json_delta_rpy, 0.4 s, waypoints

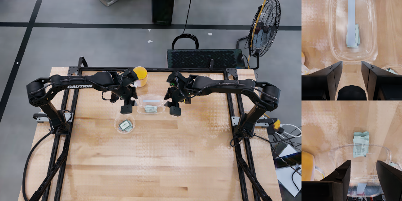R 121 -68 108, 0 54 -84, -100 2 1, 30. L 124 82 106, -1 -46 -89, -100 1 1, 30. Camera -291 -1 1050, 41 1 -91, 2 -100 0

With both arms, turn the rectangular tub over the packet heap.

{"right": {"position": {"x": 0.2, "y": 3.3, "z": -48.4}, "rotation": {"roll": 0.9, "pitch": -0.4, "yaw": 0.2}}, "left": {"position": {"x": -0.9, "y": -3.8, "z": -48.0}, "rotation": {"roll": -1.1, "pitch": -0.2, "yaw": -0.2}}}
